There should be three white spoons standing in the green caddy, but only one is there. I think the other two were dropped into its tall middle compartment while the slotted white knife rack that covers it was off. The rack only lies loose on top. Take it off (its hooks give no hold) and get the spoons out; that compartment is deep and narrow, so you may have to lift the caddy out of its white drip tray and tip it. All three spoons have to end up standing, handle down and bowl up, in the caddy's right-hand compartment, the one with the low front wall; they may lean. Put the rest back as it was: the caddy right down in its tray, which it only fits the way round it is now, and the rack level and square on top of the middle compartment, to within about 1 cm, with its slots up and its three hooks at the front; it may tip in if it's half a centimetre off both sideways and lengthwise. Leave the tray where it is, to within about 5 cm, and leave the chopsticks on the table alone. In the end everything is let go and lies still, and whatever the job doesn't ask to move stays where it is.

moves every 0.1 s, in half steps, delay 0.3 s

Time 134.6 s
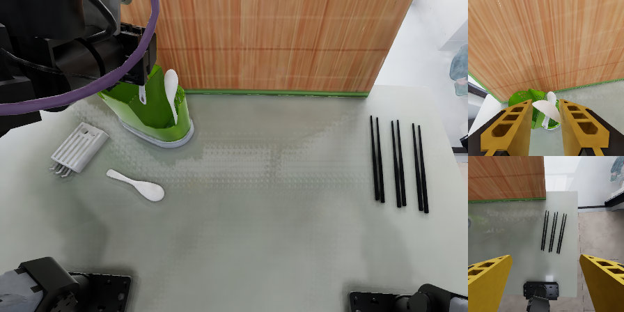C564 R584560299499590543600503494093 L455560329508544590597516484033

L503494507
L503498507
L503500505
L503500505
L503500505
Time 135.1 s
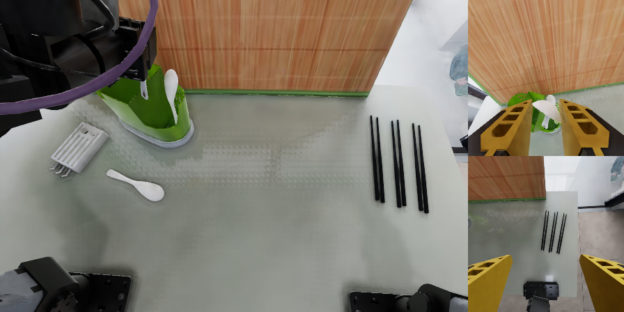C564 R584560299499590543600503494093 L456558330508541591598515484033

L503500505
L504506509505496496490
L504514514507494492490
L507532521512490488490
L510546526519486484490
L512556525517488485490
L510558522516492486490
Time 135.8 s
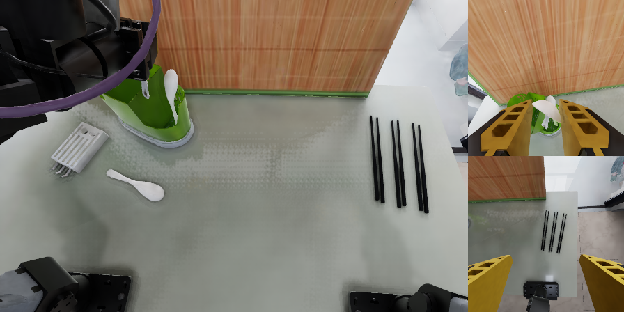C564 R584560299499590543600503494093 L455559330507539592598513487033

L508550516515496489490
L506548513513498490490
L508546512512498492490
L507548510508498494490
L506544508506500495490
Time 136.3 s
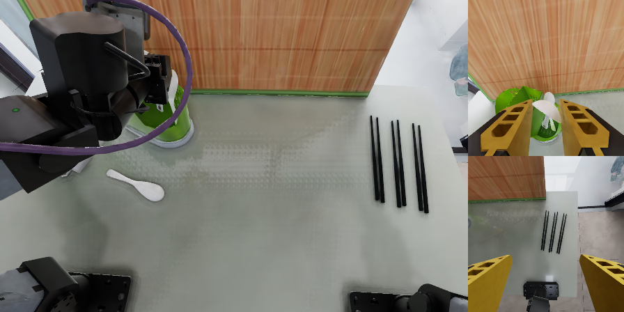C564 R584560299499590543600503494093 L456574332504535593599510492033

L505540506505500496490
L505536506
L504534505504500498490
L504522505
L504520503502500499490
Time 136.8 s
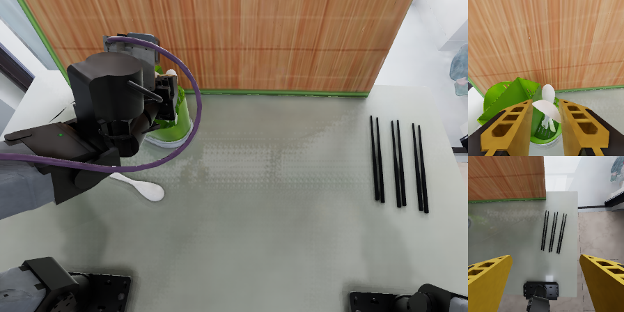C564 R584560299499590543600503494093 L456585333503534594599509493033

L504520503500502500490
L503520501
L502524499
L502524499498502501490
L502524499
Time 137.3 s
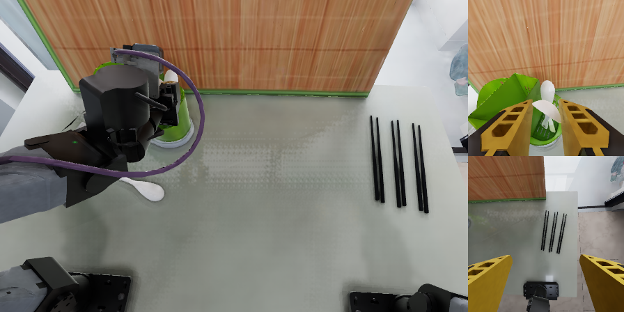C564 R584560299499590543600503494093 L456589333503534594599509494033

L502526499496502502490
L502524499496502502490
L502522499
L503520501
L503516501
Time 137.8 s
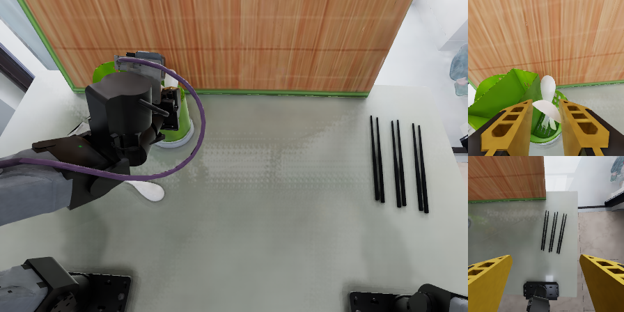C564 R584560299499590543600503494093 L455593332503535594599510493033

L505510502
L504510500
L503508501
L503508501
L503510501
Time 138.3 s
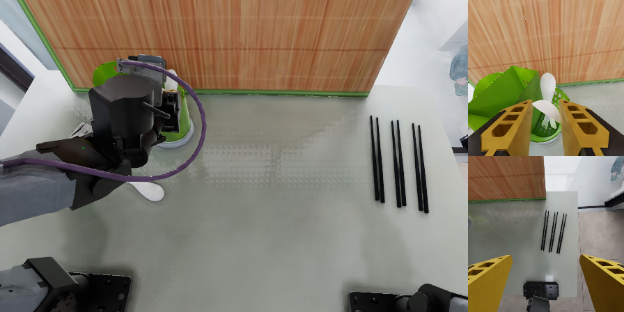C564 R584560299499590543600503494093 L455594332502536593599511493033

L504510500
L504510500
L503510501
L503510501
L503510501
L504510500
L504510500
L503508501
L503506501
L503506501
L504506500
L504506500
L503506501
L503506501
L503506501
L502506499
L502506499
L502506499
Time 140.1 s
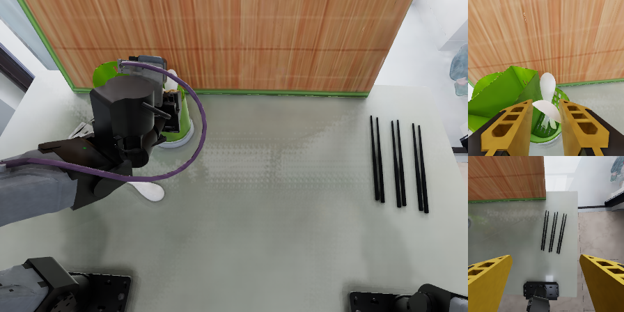C564 R584560299499590543600503494093 L455595332502536593599511493033

L504504500
L503504501
L504506505495502503490
L508508507491502504490
L510510513486502507490
L513506518482502508490
L513498518486502507490
L510500513487502506490
L507504506488502503490
L506504504490502502490
L506498504494502501490
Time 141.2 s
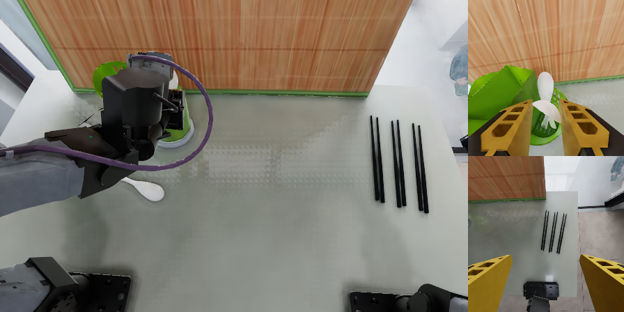C564 R584560299499590543600503494093 L457596334501541591599514493033

L507496506
L507494506
L508494507497502499516
L508494507497502499516
L505494506497502499513
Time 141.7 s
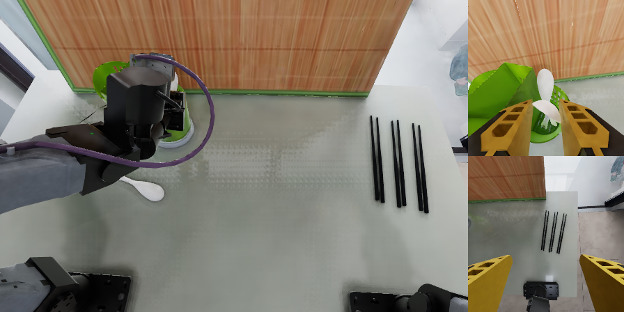C564 R584560299499590543600503494093 L457597334500544590599515493033

L505492506
L508492507
L508492507
L507492506
L507490506
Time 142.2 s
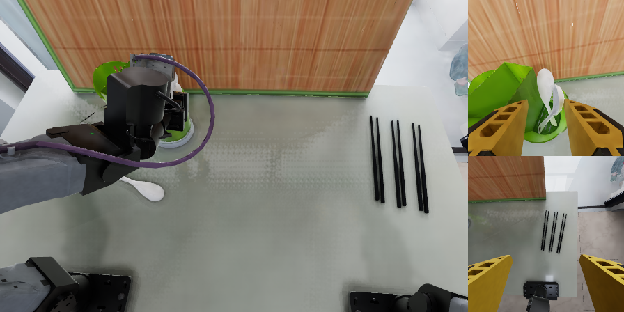C564 R584560299499590543600503494093 L457598334500544590599515493047

L507470497
L507452486
L504436476496504502500
L504422467496508502500
L502436466489518510500
L499462465482526519500
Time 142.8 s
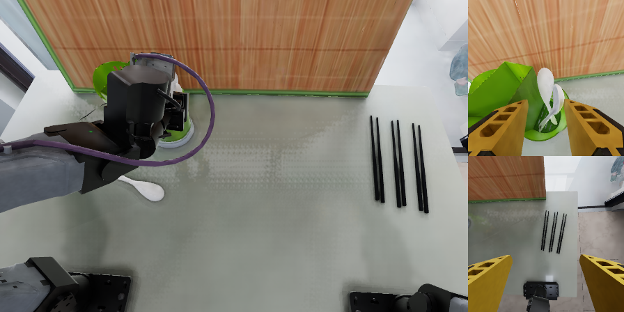C564 R584560299499590543600503494093 L457597333500546589598516492047

L499488461473536528500
L500502458471542533500
L499502456471544533500
L497500455472546531500
L498500453472548531500
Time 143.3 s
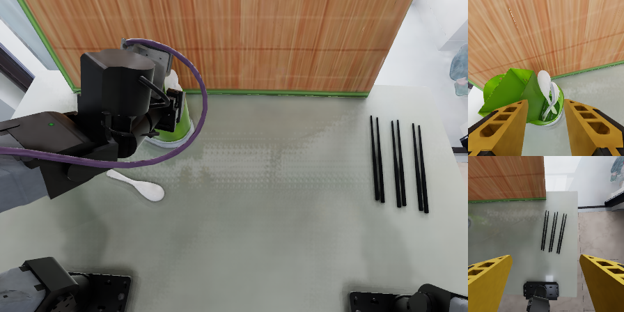C564 R584560299499590543600503494093 L457590327506552585596521481047

L495502452472548531500
L496504449472548531500
L494506445471548529500
L493506443471548529500
L491506442471548529500
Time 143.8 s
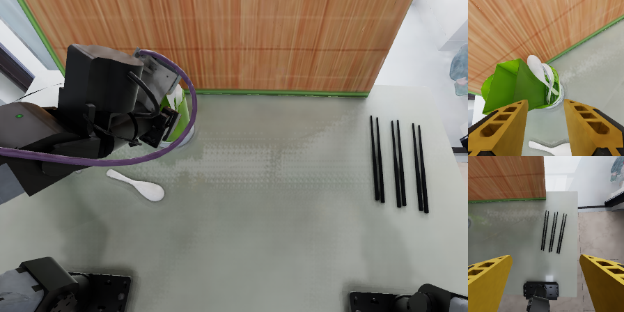C564 R584560299499590543600503494093 L456593321513567574583533455047

L490508441471548529500
L487510440471548527500
L485512441471548527500
L484512441471548527500
L484514441469548528527
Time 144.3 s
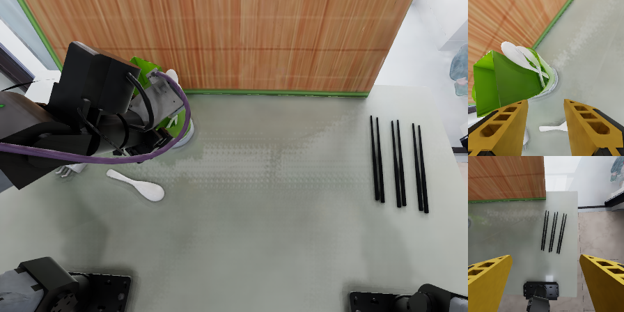C564 R584560299499590543600503494093 L455598313515580558563538432047

L484516441469548528527
L482520442467548529518
L479524441465546529505
L480524443463546529500
L478522444463546529500
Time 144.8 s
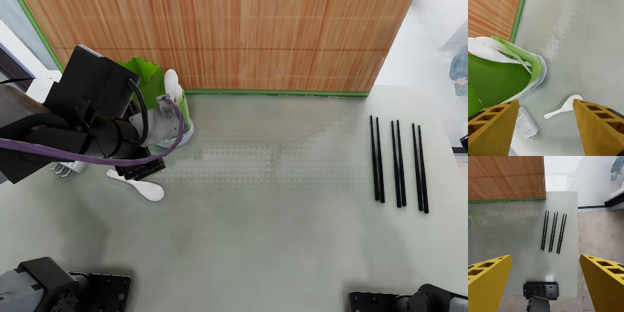C564 R584560299499590543600503494093 L452602305513590543537536414075

L479520446463546529500
L479520446463546529500
L477518447461546529500
L475516447461546529500
L475512450462546531500
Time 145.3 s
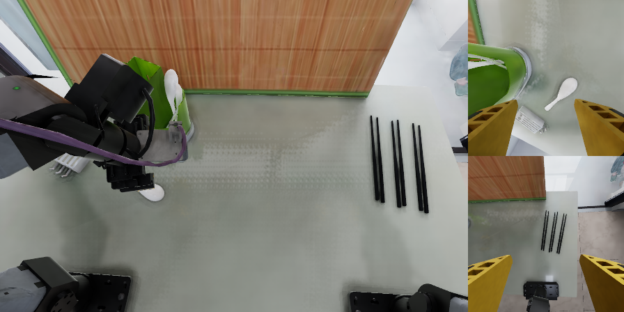C564 R584560299499590543600503494093 L449608300504596526510526404078

L475510450462548533500
L475508452461548534500
L473508455461546536500
L470506459463544535500
L471504461464542532500
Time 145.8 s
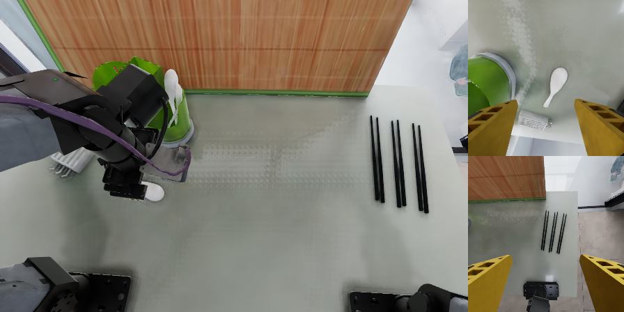C564 R584560299499590543600503494093 L447613295493599511484509402078

L472506464470530525500
L477504469477520517500
L478504473482514513500
L481506474484510512500
L483506473485508511500
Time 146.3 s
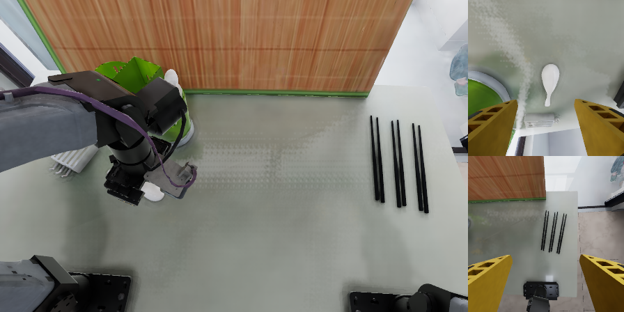C564 R584560299499590543600503494093 L446618293480598501464494407078

L484512475485508509500
L484516475486506509500
L483514473485506509500
L483512473485506509500
L483508473485506509500
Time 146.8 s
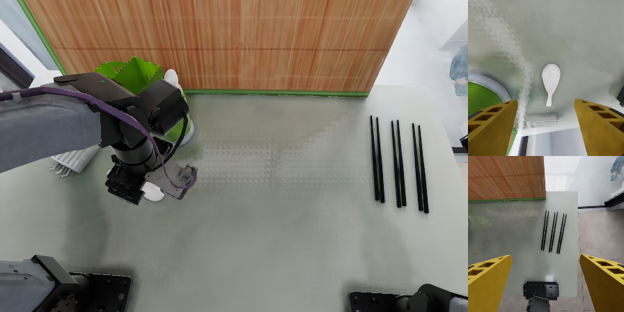C564 R584560299499590543600503494093 L446619293480598502462494408078

L483506473485506509500
L482506471485506509500
L481506469485506509500
L481504469483506510500
L481504469483506510500
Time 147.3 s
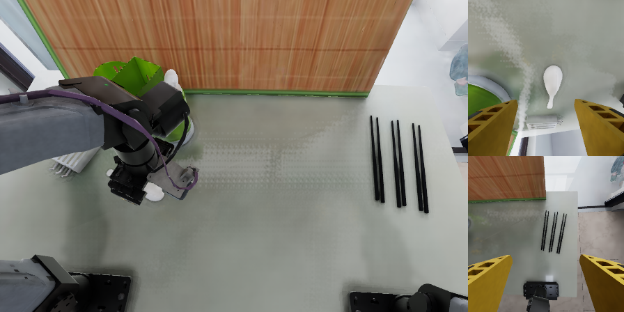C564 R584560299499590543600503494093 L446620294480598503462495408078

L481502469483506510500
L481502469485506509500
L481502469485506509500
L481502469485506509500
L481502469485506509500
L481500469483506510500
L482500471485506509500
L482500471485506509500
L482500471485504509500
L482500471485504509500
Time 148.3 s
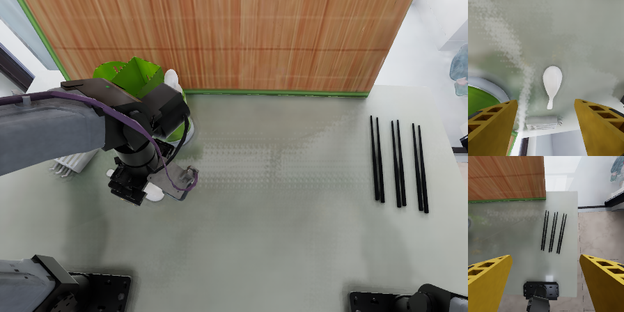C564 R584560299499590543600503494093 L446621294480598502462494408078

L482500471485504509500
L482500471485504509500
L482500471485504509500
L482500471485504509500
L483500473485504509500
L484498475488502508500
L489498481492502506500
L491496486493502503500
L491496486493500503500
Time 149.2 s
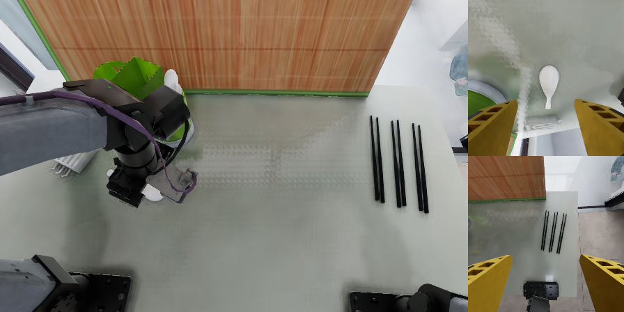C564 R584560299499590543600503494093 L445621292478598500460491409078

L492498488495500503500
L492498488495500503500
L493498490
L492498488
L493506490498500501500
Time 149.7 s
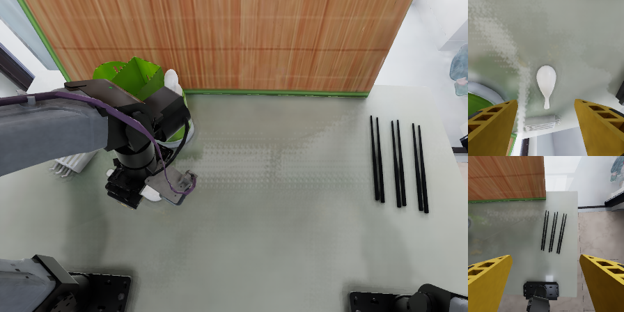C564 R584560299499590543600503494093 L445621292477597499460489409078

L494514492502500499500
L496528497510500493492
L504536509518500487492
L510536517524500485491
L516526525527500483500
L521510530525500484500
L520506528522500485500
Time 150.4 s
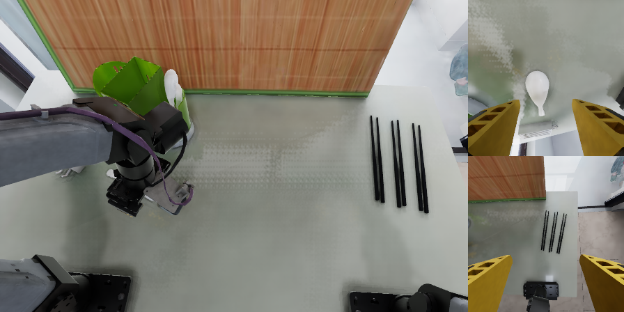C564 R584560299499590543600503494093 L442627288476597497460487409070

L516504525516498488500
L512506521514498491500
L509506515512498492500
L506510513508498494500
L505508511507498497500
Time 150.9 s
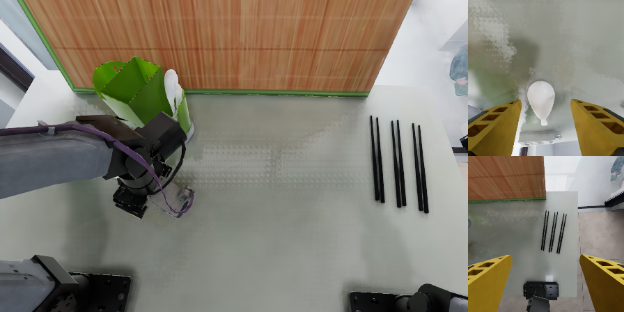C564 R584560299499590543600503494093 L443633289480598504459495409067

L505504511507498497500
L504506509
L503506505
L503504505504498498500
L503502507
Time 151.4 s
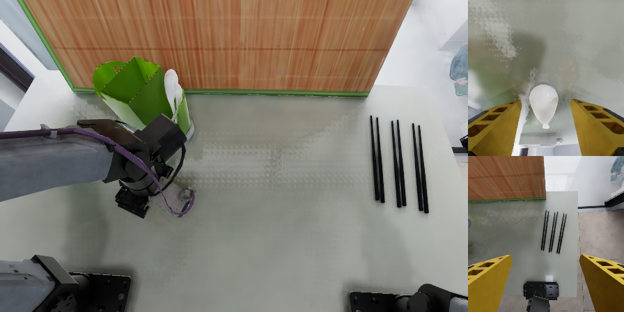C564 R584560299499590543600503494093 L443634290482598506459498409067

L503502507
L503502507
L503500507
L503500507
L503500507
L503500507
L503500507
L503500507
L503500505
L503500505
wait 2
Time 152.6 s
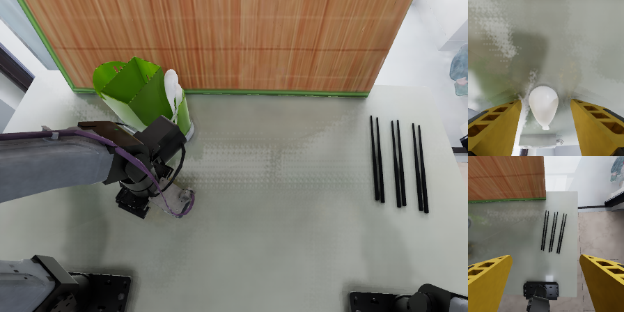C564 R584560299499590543600503494093 L443635290482598507459499409067

hold
L500504500498500501500
L499506498
L499506498
hold
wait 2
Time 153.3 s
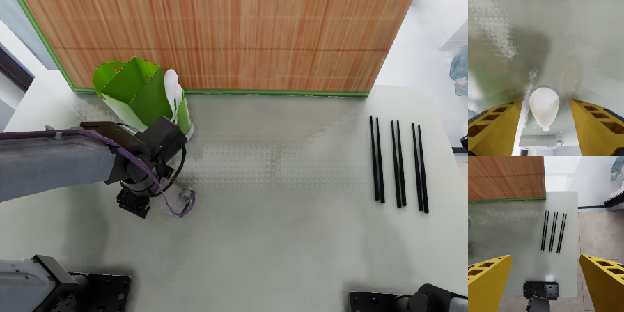C564 R584560299499590543600503494093 L443635290482598506459498409067

hold
L500502500500500500474
L500502500500500500474
L499502498498500501486
L498502496
L498502496
L498502496
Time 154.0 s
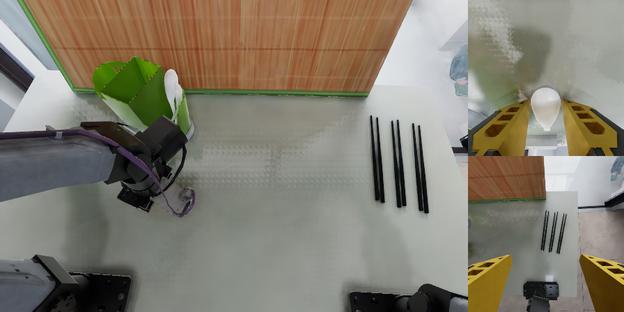C564 R584560299499590543600503494093 L444635290482598507459499409041

L498502496498500501475
L498502496498500501475
L498502496498500501479
L498502496498500501479
L498502496498498501479
L498502496
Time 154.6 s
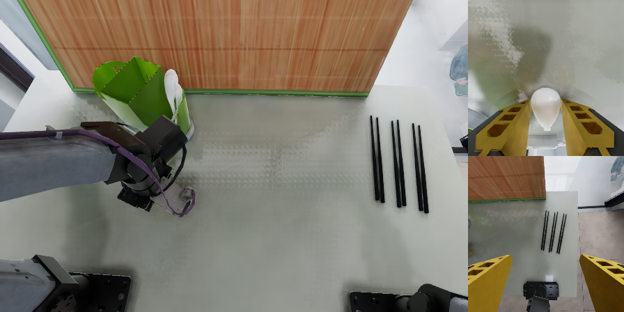C564 R584560299499590543600503494093 L444635290482598507459499409039

L498500496
L498474496
L497450495
L498422496499498498490
L503396501502496495490
L507384510510484484490
L505388511513472476490
L505398511512464470490
L507404514513458465490
L516404521514456460490
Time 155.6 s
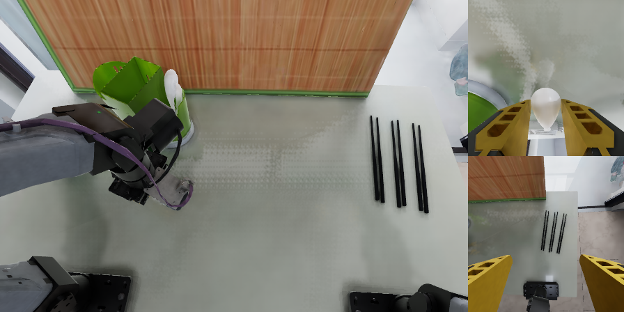C564 R584560299499590543600503494093 L445623292484598510460503408039

L523402527515456457490
L526396532516456455490
L529394537518456454490
L529392539520456453490
L530390541520456453490
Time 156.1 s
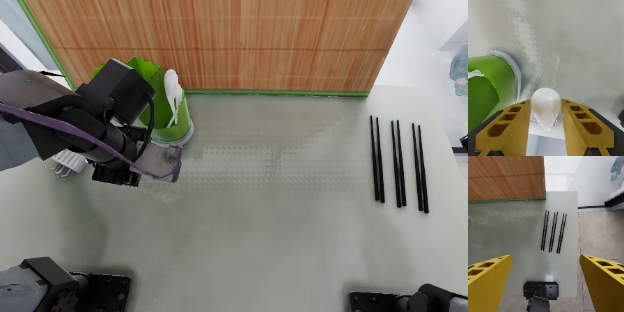C564 R584560299499590543600503494093 L445608297497598519485518403038

L529388544522456452490
L528386546524456451490
L527386549524456451490
L528384551525456451490
L527382554527456450490
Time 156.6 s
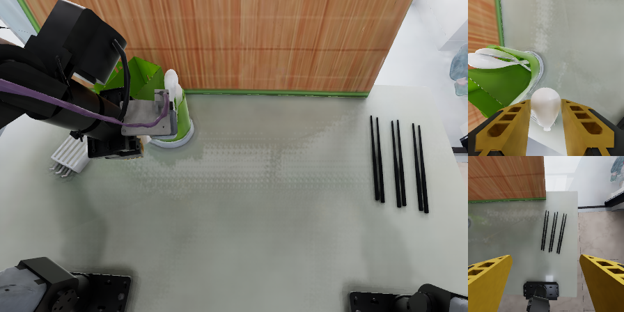C564 R584560299499590543600503494093 L449593306511594531514529405038

L528386555529456449490
L528388560531454448490
L528386564535454446490
L527386567536454446490
L524386570537454447490
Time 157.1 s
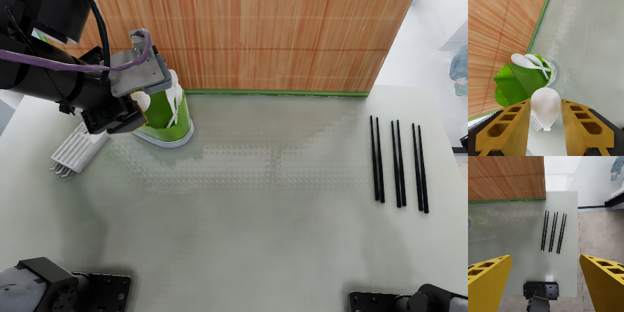C564 R584560299499590543600503494093 L452580313519588544544532416038

L521388569540454448490
L521388568541454450490
L518394567541452450490
L518396562543452449490
L519398560544452448490
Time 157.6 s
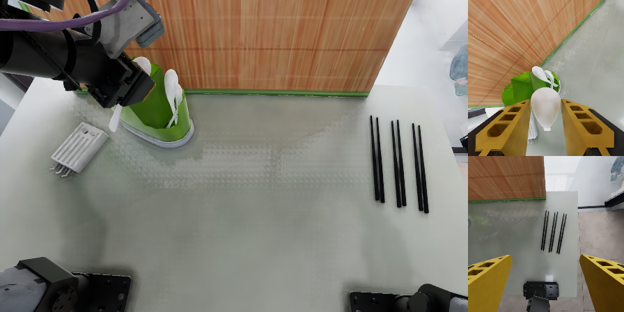C564 R584560299499590543600503494093 L455570322524577559570527434038

L515406557543452451490
L512418550542454452490
L510430544538456454490
L507444539533466462490
L507448534528476469490
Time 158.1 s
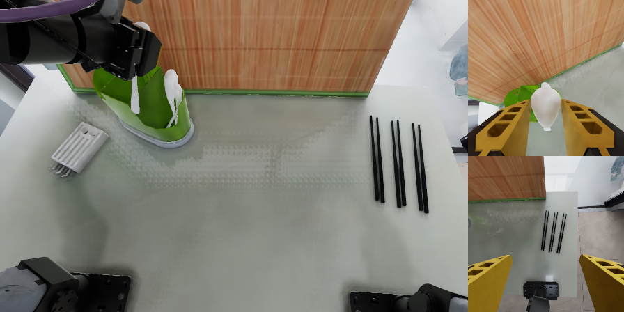C564 R584560299499590543600503494093 L457562329521563575589519459038

L506456532525482477490
L507464525522488481490
L507476519519492484490
L507474514517496485490
L507466514518496487490
